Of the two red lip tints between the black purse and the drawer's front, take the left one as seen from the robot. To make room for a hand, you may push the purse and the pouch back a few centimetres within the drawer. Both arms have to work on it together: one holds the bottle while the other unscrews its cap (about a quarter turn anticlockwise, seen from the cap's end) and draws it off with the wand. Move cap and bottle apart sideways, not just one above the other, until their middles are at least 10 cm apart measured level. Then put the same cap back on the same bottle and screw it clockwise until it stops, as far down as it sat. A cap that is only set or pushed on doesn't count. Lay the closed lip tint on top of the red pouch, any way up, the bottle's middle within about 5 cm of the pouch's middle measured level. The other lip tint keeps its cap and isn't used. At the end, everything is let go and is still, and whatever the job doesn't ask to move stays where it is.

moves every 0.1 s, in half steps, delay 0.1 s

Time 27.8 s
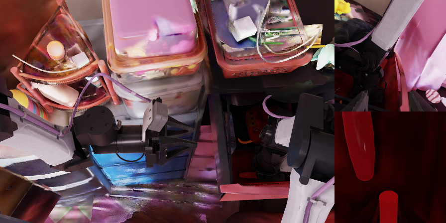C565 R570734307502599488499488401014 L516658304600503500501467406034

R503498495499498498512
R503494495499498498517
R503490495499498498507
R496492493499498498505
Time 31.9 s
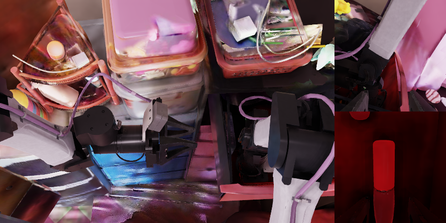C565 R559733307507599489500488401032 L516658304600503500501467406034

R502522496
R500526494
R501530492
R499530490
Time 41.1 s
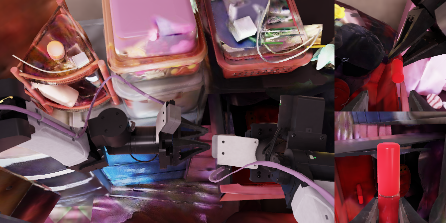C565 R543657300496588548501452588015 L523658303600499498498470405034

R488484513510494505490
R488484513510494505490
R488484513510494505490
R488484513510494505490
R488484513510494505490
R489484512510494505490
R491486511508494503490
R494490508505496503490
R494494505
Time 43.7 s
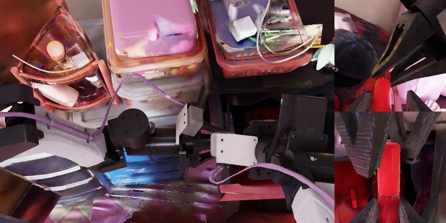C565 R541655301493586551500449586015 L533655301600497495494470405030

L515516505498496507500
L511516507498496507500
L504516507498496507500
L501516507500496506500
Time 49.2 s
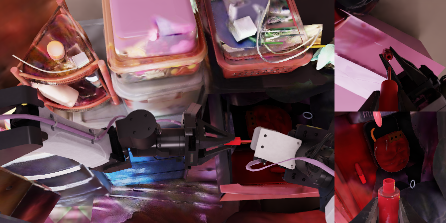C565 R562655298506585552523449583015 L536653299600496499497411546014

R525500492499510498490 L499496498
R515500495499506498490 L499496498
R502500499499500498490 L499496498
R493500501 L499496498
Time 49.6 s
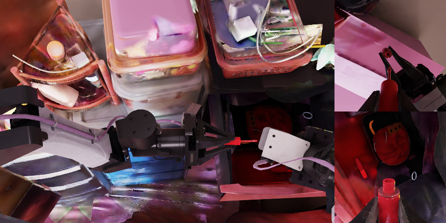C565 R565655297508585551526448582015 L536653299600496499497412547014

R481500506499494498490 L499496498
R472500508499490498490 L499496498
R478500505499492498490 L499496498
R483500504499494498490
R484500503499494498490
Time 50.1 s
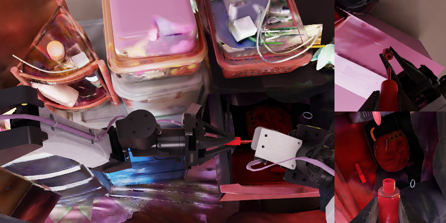C565 R561655299506585552522448583015 L536653299600496499497412547014

R481500503499494498490
R484500503499494498490
R484500503499494498490
R484500503
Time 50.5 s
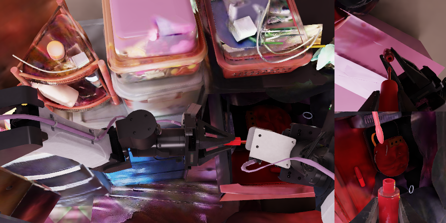C565 R558655299504585552519448584015 L536653299600496499497412547014

R487500503499496498490
R491500502
R496500501
hold
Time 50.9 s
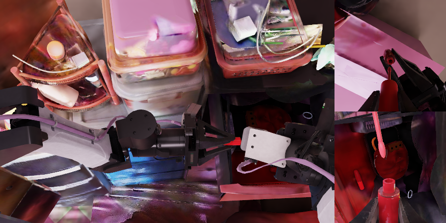C565 R556655300502585552517448584014 L536653299600496499497412547014

hold
hold
L500496500
L500496500
R504500499 L500494500
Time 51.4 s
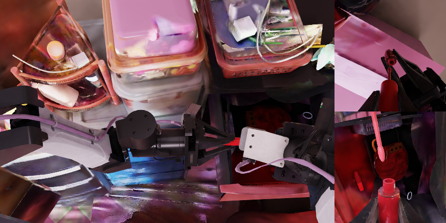C565 R555655300502585552516448584014 L536653299600496499497412547014

R506500498 L500496500
R503502497 L500496500
R503502497 L500496500
R503502497 L500496500
R503502497 L500496500
R503502497 L500496500
R503502497
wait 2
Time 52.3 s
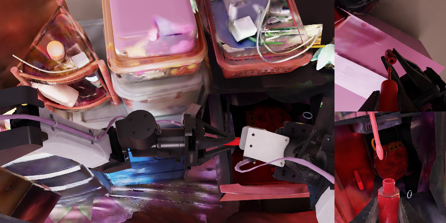C565 R556655300503585552517448584015 L536653299600496499497412547014

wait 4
R496504498500498500490 L501498502
R492506499500496500490 L500500503500498500490
R486506499500494500490
R479506503500490500490
R469506503500488500490
R464506504500486500490
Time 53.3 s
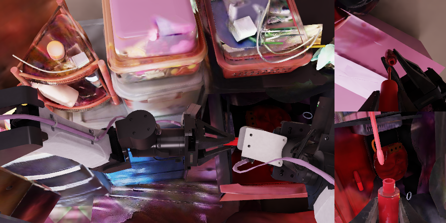C565 R554655300502585552515448584015 L535653299600496499497412547014

R460506502500484500490
R460506502500484500490
R460506502500484500490
R462506501500484500490
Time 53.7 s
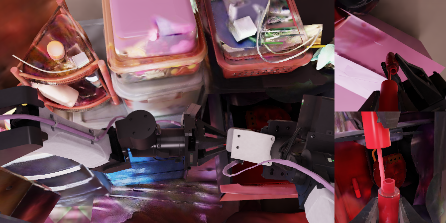C565 R548655301498585552509448585015 L535653299600496499497412547014

R466506500500486500490
R470506499500488500490
R473506499500488500490
R473506499500488500490
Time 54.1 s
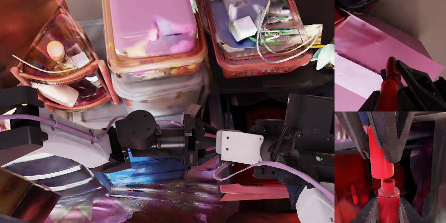C565 R544655302495586552503448586015 L535653299600496499497412547014

R469506498500488503490
R467504499500486503490 L500506500
R475504498500490503490 L502506499
R477504498500490503490 L502506499507500502490
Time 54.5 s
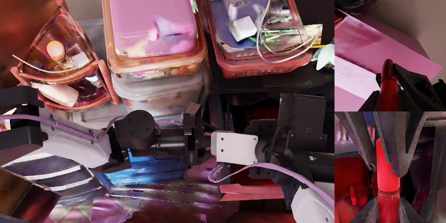C565 R542655302495586551500449586015 L535652300600495500495412546014

R477504498501490504490 L502506499515500503490
R477504498500490506490 L502506499535498501490
R477504498501490507490 L502504499552498503490
R477502498501490507490 L502504499565498502490
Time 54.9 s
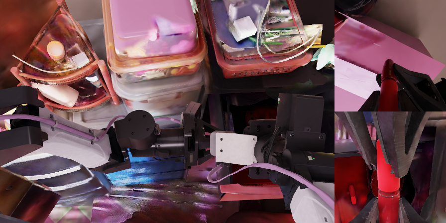C565 R542655302496586551500449586015 L535653300600495500495408539014

R477502498500492506490 L502504499571498503490
R480502498500492506490 L502504499572498502490
R480502498500492506490 L502506499572498502490
R480502498501492507490 L502504499567498501490
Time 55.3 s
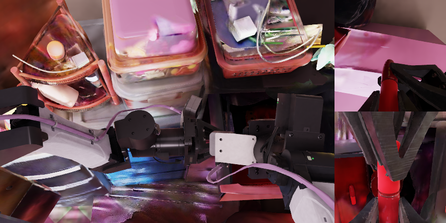C565 R541655302496586551499449586015 L535654299600496499496401510014

R482502497501492507490 L502504499562498502490
R482502497500492506490 L502504499559498502490
R483502499500492506490 L502504499558498500490
R483502499500492506490 L502504499569498501490
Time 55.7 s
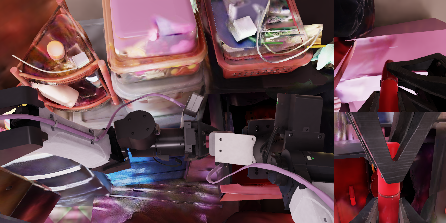C565 R541655302495586551499449586015 L535655299600496499496402482014

R483502499500492506490 L502504499581498502490
R489500499500494506490 L502504499601496501490
R493500498500496506490 L500504500619496501490
R497500500 L500504500622496501490
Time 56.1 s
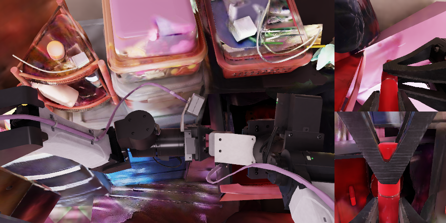C565 R541655302495586551499449586015 L535656300600497498497415447014

R499500498501498504490 L502504499619496501490
R497500500 L502504499601498501490
R497498500 L502504499585498501490
L502504499574498500490
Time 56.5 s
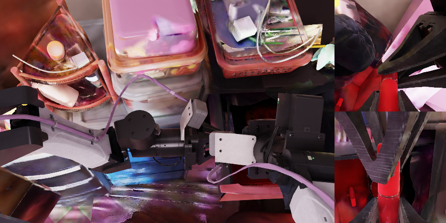C565 R541655302494586551499449586015 L535657301600499498498452412014

L503504500567498501490
L503504500561500501490
L503504500558500500490
R500500500500500500490 L500500500500500500490
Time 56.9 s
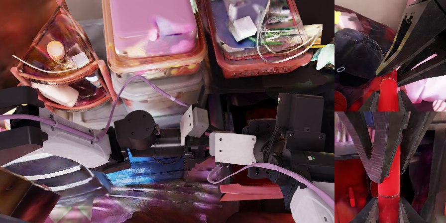C565 R541655302494585552499448585015 L535657302600499499499476403014

R500500500500500500490 L500500500500500500490
hold
hold
hold
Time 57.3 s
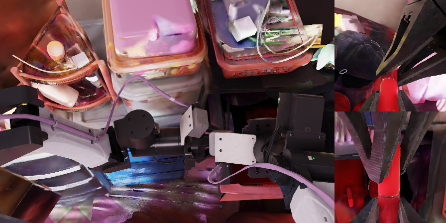C565 R541654302494585552498448585015 L535657303600499499499477403015

L500500497501500502522
L500502497501500502522
L502502499501500502519
L500500500
hold
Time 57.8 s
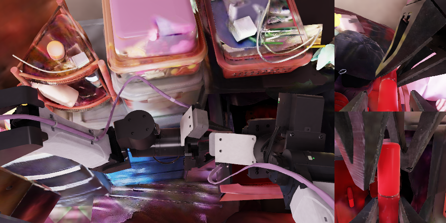C565 R541655302494585552498448585015 L535657302600499499499477403035

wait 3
R510500502 L492500499500500500505
R520500502 L484500500502500499505
R542502503 L463498500502500499508
R556506507 L449490502502500496506
R570514517 L437482503503500495508
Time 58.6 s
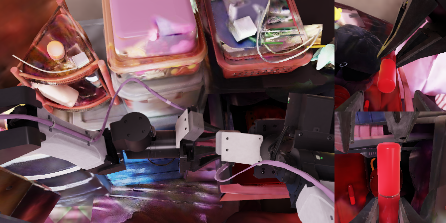C565 R545655302495585552501448585015 L531660301600503499500477403044

R570522524500492500490 L434474503502502490505
R559522526502490499490 L441472508504500489500
R557524536504490499490 L450474509504500489500
R555526543507490499490 L457478508504500489500
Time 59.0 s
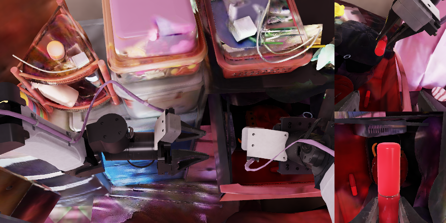C565 R557659304495587549503451587015 L521659301600503499500477403049

R563532549507492499490 L459478504502502490500
R542522537506492498490 L471480506503502492500
R539526540506492498490 L480480507503502492500
R540530544506492498490 L485480505503502492500
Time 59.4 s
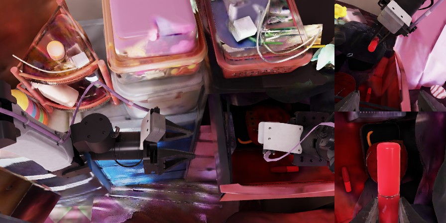C565 R566665310494587549503451587015 L515658301600502499500477403049

R553544550504494499490 L483488504502502493500
R547558549504496499490 L485490505
R536564551504494499490 L492490506
R526562552506494498490 L497488505
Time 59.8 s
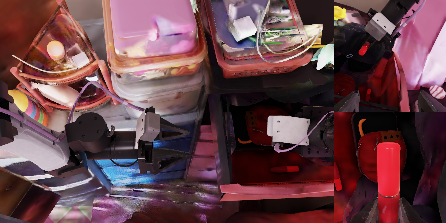C565 R573673316493587548503452587015 L513658301600501498499477403049

R518566553506496498490 L498488504
R510568552507496496490 L500488506
R503574553506496498490 L498490507
R501552541506498498490 L500490506
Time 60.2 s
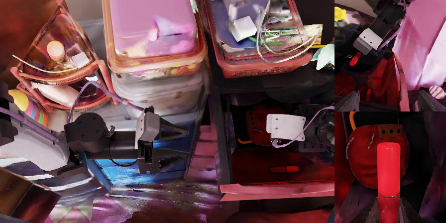C565 R576685323492587548502452587015 L513657301600501498499477403049

R498554541506498498490 L500490506
R498552538506500498490 L498490507
R500562540 L498488507
R496558529 L498490507
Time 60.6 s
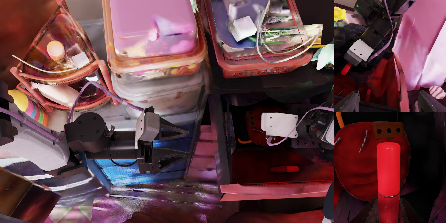C565 R577694328492586550501450587015 L513657301600501498498477403049

R497548524 L498490507
R498536523 L498490507
R498532520 L498490507
R496532514 L498490507
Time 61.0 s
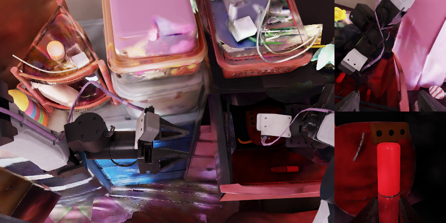C565 R576701331492586551501449586015 L513657301600501498498477403049

R497532508 L500492506
R498530507 L500494503
R498528507
R498528504
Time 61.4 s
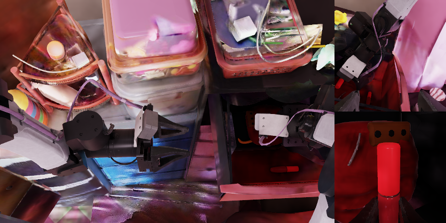C565 R576704333492586551501449586015 L513656302600499498498478403049

R497528503
R497524500
R496520498
R496514498
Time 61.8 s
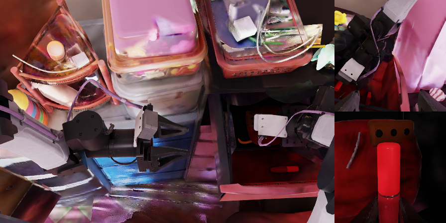C565 R576706333492585551501449586015 L513656302600499498498478402049

R496512498
R496514498
R495514497
R495514497
R495514497
R495514497
R495514497
R496514495
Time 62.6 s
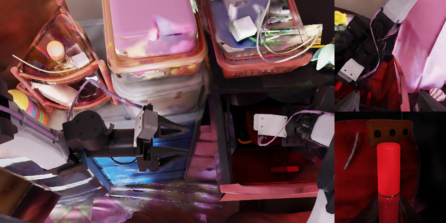C565 R576706334492585552501448585015 L513656302600499498498478402049

R499510496
R502506496
R503504497
R502504496
